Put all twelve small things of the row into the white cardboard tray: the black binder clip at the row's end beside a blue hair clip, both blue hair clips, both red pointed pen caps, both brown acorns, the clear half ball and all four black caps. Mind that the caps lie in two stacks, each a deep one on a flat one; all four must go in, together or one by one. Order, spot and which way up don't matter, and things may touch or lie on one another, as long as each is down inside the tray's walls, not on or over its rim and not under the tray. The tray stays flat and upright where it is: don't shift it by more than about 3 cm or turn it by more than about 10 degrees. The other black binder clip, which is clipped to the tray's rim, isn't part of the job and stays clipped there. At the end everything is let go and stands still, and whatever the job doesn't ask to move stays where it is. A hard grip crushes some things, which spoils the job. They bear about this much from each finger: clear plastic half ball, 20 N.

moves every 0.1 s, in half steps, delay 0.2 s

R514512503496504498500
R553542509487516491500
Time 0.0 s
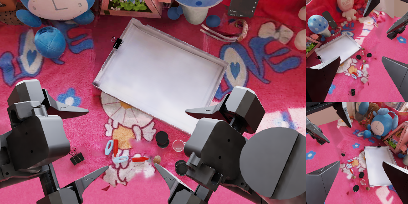C576 R508605261434564540551499586086 L480606261570566529538500408086

R604582515476532482500
R643612505466544477500
R662630490460552476500
R662630469458554476500
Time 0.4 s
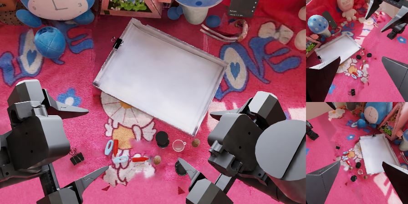C576 R522616262446573541563504577086 L480606261570566529538500408086

R645618457460552479500
R612594456467542485500
R567558468479528490500
R527524486492512497500
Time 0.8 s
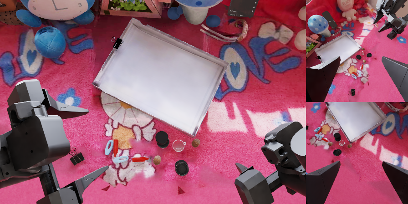C576 R552639256472590533588510547086 L480606261570566529538500408086

R506504495
hold
hold
hold
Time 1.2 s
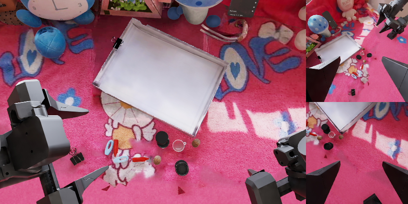C576 R558644253477593530592510539086 L480606261570566529538500408086

hold
L500504500500502502500
L498512502505504506500
L498526502509510513500
L496542502512516521500
L494552505514520527500
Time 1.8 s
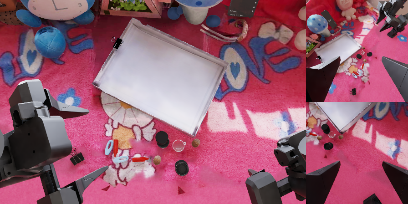C576 R558644253477593530592510539086 L480607261569566528537502407086

L488560505517524533500
L486568503517530537500
L482574502518536539500
L478578500516540541500
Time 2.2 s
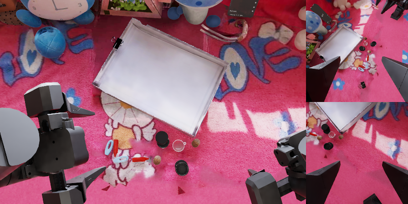C576 R558644253477593530592510539086 L478618261559577526519518403086

L472580499516544541500
L470578497514548541500
L465578495510548541500
L463574493508550539500
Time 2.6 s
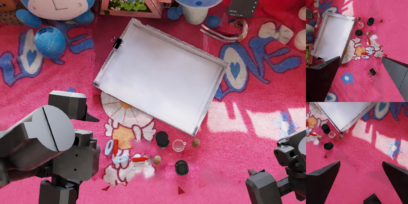C576 R558644253477593530592510539086 L473634261543588520484529406086

L461568491503550538500
L459564490501550536500
L459556490499546532500
L461550489497544528500
